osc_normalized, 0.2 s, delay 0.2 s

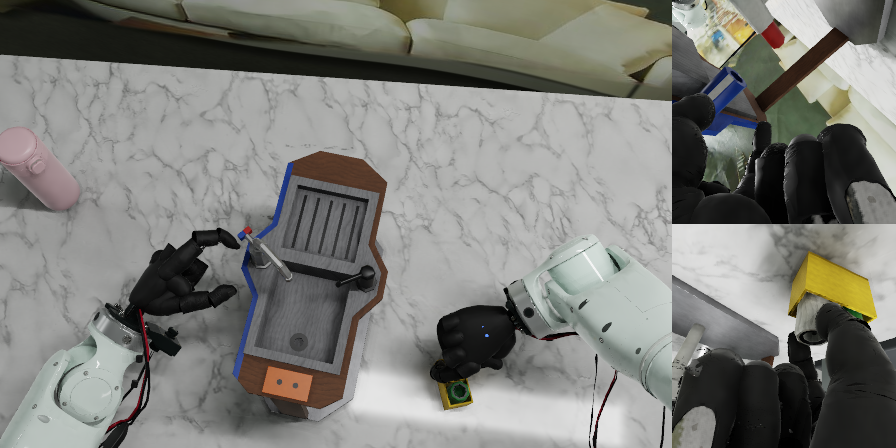R 339 -191 75, -51 -5 -86, 9 -100 0, 24, tips 17 -132 186, 12 -163 184, -10 -138 116, 10 -132 107, 20 -121 92. L 429 135 182, 5 -98 17, 100 5 -1, 48, tips -13 126 195, -9 185 200, -10 135 108, 3 134 100, 19 124 92. Camera 168 -31 1122, 34 3 -94, 8 -100 0

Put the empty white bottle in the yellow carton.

[0.001, 0.000, -0.028, 0.000, 0.000, 0.000, 1.00, 0.000, 0.000, 0.000, 0.000, 0.000, 0.000, 0.000, 0.000, 0.000, 0.000, 0.000, 0.000, 0.000, 0.000, 0.000, 0.000, 0.000, 0.000, 0.000, 0.000, 0.000, 0.01, 0.000, 0.000, 0.000, 0.000, 0.000, 0.000, 0.000, 0.000, 0.000, 0.000, 0.000, 0.000, 0.000, 0.000, 0.000]
